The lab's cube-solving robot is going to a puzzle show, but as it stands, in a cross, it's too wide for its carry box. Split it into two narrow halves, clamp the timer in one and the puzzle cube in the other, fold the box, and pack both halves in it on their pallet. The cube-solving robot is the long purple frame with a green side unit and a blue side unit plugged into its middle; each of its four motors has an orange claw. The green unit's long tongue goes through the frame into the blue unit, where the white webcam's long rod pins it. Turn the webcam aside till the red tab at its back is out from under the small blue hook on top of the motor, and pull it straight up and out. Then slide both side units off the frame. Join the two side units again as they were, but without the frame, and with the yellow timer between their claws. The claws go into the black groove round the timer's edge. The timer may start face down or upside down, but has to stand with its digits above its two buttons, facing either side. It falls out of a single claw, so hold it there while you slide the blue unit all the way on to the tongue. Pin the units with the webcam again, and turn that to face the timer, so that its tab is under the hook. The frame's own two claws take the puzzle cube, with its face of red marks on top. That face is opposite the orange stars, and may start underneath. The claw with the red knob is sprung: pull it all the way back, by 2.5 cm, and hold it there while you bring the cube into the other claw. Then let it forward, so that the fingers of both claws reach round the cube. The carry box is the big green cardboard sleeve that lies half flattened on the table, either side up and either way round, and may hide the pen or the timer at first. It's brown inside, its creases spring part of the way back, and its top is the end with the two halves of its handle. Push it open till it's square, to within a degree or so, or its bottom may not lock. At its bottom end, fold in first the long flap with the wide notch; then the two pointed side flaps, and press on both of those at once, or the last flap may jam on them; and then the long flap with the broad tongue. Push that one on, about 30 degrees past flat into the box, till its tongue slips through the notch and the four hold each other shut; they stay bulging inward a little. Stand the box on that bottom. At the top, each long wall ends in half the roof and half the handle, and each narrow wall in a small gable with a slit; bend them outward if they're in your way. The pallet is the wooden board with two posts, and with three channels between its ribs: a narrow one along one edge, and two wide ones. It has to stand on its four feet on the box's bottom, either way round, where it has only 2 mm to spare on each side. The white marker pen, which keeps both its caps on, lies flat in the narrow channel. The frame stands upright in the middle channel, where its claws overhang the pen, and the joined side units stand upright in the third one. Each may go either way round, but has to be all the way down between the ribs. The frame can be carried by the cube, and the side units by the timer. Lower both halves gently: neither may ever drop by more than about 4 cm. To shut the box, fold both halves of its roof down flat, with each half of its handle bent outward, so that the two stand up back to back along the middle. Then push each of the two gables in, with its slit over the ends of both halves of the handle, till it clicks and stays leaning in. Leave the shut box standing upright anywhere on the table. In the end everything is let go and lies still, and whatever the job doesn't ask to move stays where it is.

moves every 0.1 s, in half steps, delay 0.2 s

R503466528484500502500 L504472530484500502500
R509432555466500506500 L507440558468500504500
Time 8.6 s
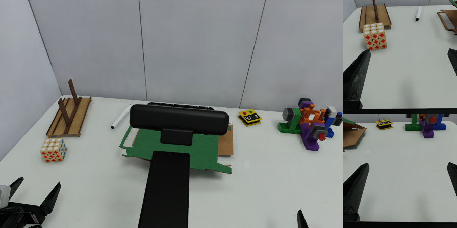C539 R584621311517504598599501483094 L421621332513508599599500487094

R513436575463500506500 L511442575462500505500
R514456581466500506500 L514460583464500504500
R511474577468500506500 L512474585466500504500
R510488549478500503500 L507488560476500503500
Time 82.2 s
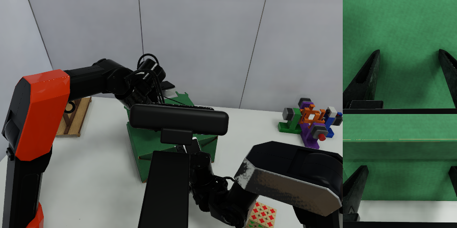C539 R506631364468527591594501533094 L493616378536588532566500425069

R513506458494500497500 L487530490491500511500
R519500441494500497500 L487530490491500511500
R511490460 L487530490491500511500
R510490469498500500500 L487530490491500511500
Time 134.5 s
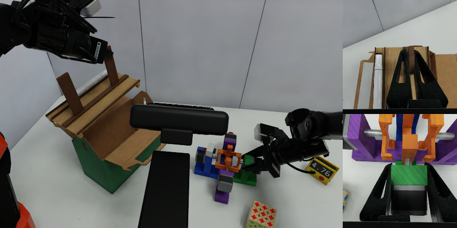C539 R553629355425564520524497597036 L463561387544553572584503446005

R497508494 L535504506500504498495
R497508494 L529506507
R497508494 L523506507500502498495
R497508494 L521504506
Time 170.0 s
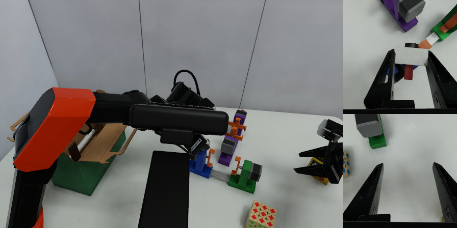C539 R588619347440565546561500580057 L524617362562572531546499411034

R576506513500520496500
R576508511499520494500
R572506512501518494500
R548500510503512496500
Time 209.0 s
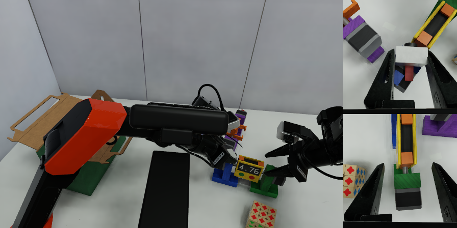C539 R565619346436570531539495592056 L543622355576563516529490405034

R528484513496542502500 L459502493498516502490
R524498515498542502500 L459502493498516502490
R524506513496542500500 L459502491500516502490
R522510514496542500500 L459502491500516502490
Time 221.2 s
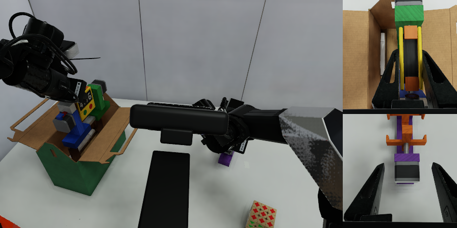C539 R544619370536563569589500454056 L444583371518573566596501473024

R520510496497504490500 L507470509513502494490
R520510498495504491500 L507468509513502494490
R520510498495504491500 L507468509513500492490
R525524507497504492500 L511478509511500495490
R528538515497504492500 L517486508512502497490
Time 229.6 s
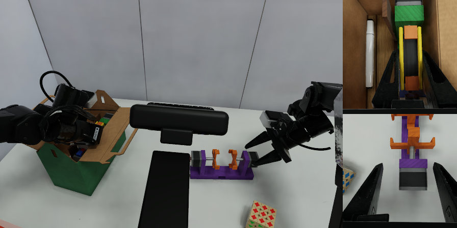C539 R558622356424565499502503600062 L446616372515571569596506473024

R516496434499522492513 L504514498
R514498430501522492507 L503512496494500499490
R512504428501522494500 L503512496
R509514426499524494500 L505512495
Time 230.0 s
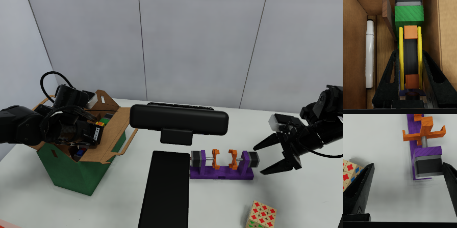C539 R561620349426567506512504599081 L446616372515571569596506473024

R507516425497522492500 L505512495
R507516423499522494500 L503514496496502498490
R507516425500524496500 L500518498
R507518427500524496500 L498518498
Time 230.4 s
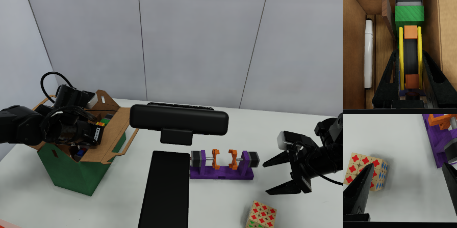C539 R563623336430570516527505596082 L447616372516571569596505473024

R505510455500514498500 L498516496
R504508463500510498500 L497518494494502501490
R504510463500510498500 L497520494494502501490
R503510461502510498500 L497520494494502501490
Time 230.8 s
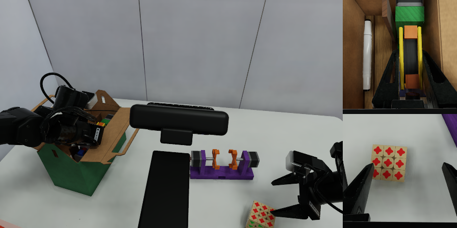C539 R564625325434571525539504592082 L447617372517570569596503473024

R504508467502510498500 L500520496494502501490
R503506473500508500500 L500520496494502501490
R501506478500506500500 L499520494494500503490
R502504480 L499518494494500503490
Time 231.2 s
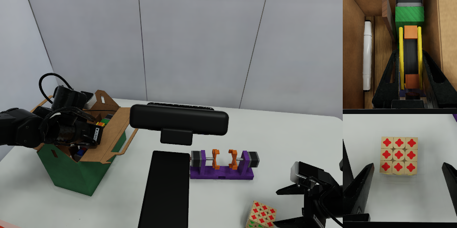C539 R565627319436571529544503590082 L447617373518570569596502472024

R502504482498506498500 L497518494492502503490
R501504488 L498520496492502503490
R501502492 L497514494492500503490
R502502496 L497510492492500503490
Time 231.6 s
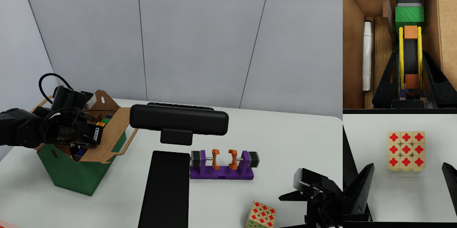C539 R565627316436571531547503588082 L447617373518570569596502472024

L497510494492500503490
L498510496494500503490
L498510496
L498510496
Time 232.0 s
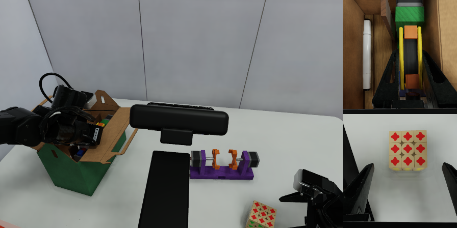C539 R565627316437571531547503588082 L447617372518571568596502472024

L500512496
L498512496
L498510496
L500510496
L500512496
L500512496
L498510496
L498512496
L498510496
L498510496
R491516505502500500500 L500510496
R481532508 L500512496
R473540509504494500500 L502510496496502498490
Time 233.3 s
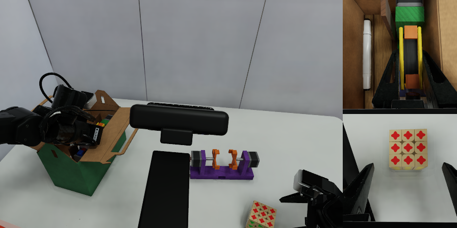C539 R565628316437571531548504588082 L447617372518571568596502472024

R473540509504494500500 L500512496
R473542511504496500500 L502510496
R473542511504494498500 L502510496
R482526504504494498500 L500514496
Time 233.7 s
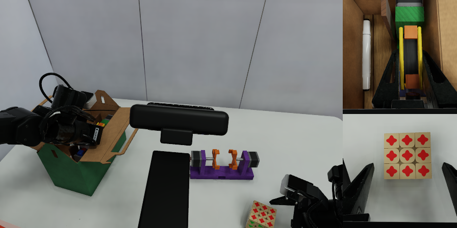C539 R561635318438571533548502588082 L447617372519571568596502472024

R492510499 L498516496
R498502500500498500460 L498518496
R498500502500500500460 L497520494494500503490
R498500502500500500460 L497516494495500505490
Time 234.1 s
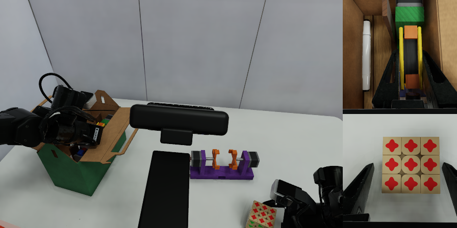C539 R558640319438571532546500589075 L447617372519570568596501472024

R498500500500498500460 L498512496495500505490
R500500500500498500460 L497514494494500503490
R500500500500500500460 L498514496494500503490
R498470500 L498514496494500503490
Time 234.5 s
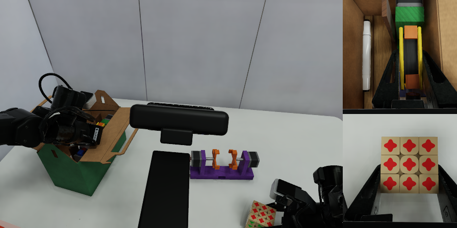C539 R558640319438571533547500589056 L447617372519570569596501472024

R498440500 L498514496494500503490
R499418506 L498514496494500503490
R501440508506498501490 L499514494494500503490
R496442517506494501490 L499514494494500503490
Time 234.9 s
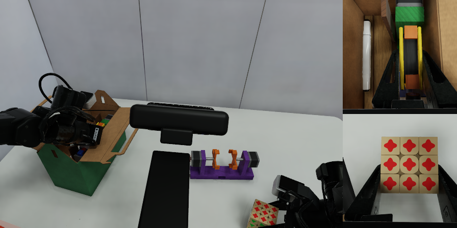C539 R558634318438572531547503588056 L447617372519570569596502472024

R490436521502494502490 L498512496494500503490
R490450521504494502490 L498514496494500503490
R484464536504488503490 L498514496
R476468551501482508490 L497514494
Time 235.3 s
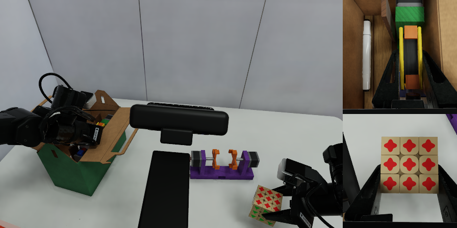C539 R557622320437571532545500589056 L447617372519571568596502472024

R471464564503478510490 L499512494
R470466566503480510490 L499512494
R468466566503480510490 L498512496
R466464569503478510490 L498512496
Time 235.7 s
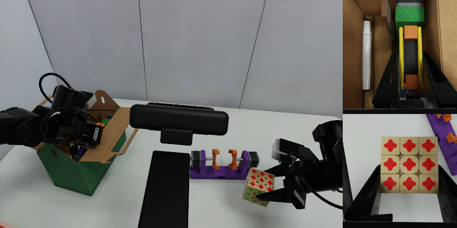C539 R553616329431568526535500594056 L447617372519571568596502472024

R477478547503486506490 L498514496
R478482549501486506490 L497512494
R472478556501480506490 L497512494
R468476566501478508490 L499512494
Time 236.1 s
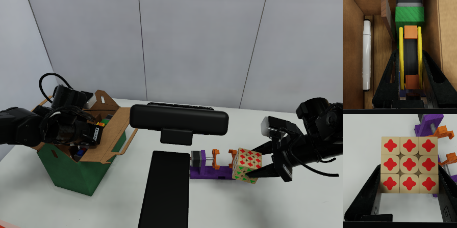C539 R548611339426564519524500597056 L447617372519571568596502472024

R476488549499486506490 L499514494
R481492543498488504490 L498514496
R482492538500488504490 L498512496
R482490538501490506490 L498512496
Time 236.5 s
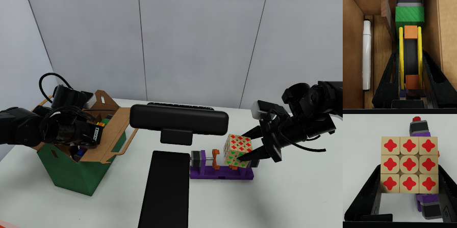C539 R544607348422562511514500599056 L447617372519571568596502472024

R484496532498492504490 L497512494
R487496526500492504490 L497514494
R486496520500492504490 L499514494
R490498517500494504490 L499512494
